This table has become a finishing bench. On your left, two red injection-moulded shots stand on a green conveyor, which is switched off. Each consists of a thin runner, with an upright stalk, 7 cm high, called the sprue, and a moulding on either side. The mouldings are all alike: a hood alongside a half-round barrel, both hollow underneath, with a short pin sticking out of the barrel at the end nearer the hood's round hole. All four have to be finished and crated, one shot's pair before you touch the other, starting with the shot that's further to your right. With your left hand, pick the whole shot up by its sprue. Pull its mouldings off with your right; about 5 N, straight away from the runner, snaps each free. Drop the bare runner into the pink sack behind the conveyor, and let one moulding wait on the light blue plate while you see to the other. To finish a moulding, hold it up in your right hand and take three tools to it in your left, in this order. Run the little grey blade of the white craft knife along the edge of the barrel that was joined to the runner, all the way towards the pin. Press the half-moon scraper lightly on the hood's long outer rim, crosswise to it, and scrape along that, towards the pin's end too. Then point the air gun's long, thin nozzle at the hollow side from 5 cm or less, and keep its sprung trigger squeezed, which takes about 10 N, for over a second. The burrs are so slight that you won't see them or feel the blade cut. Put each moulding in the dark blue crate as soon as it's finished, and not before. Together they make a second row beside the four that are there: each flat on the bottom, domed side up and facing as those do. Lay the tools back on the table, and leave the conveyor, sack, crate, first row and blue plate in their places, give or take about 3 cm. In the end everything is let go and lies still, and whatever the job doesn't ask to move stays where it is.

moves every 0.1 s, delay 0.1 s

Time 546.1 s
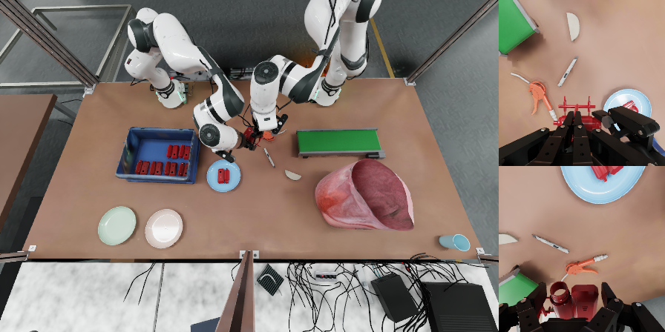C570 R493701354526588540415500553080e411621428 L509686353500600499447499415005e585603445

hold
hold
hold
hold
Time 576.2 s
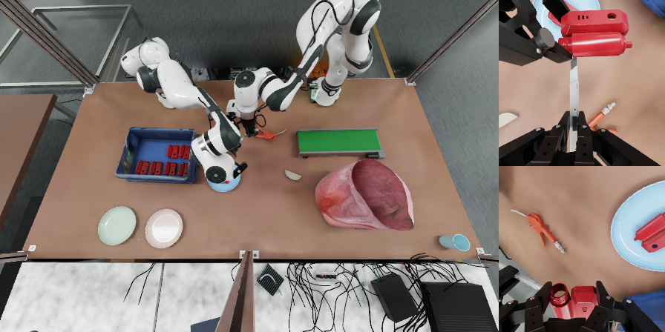C570 R475714350503579562430546445065e408648404 L495710368500600498441502581014e586605438

L501499501
L501499501
L501499501
L501499501
L501499501
L501499501
L501499501
L501499501
L501499501
L501499501
L501499501
L501499501
L501499501
L501499501
L501499501
L501499501
L501499501
L501499501
L501499501
L501499502
L501499502501499501490
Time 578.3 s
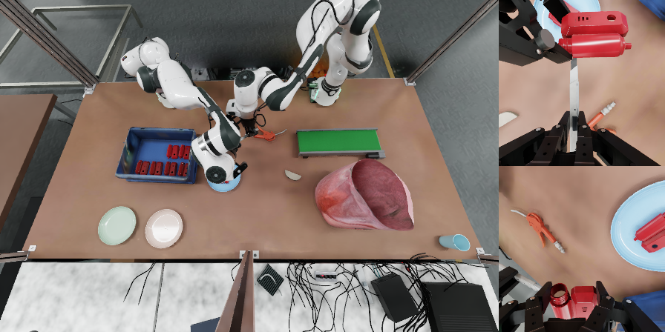C570 R475714350503579562430546445065e408648404 L495709369500600498441502580015e587605439

L500499503
L500499503
L499499503
L498500505
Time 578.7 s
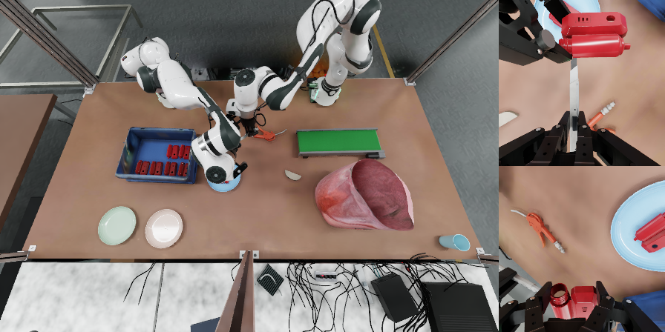C570 R475714350503579562430546445065e408648404 L495708369500600498440502580015e587605439

L497500506
L495501508
L494501510
L493501511
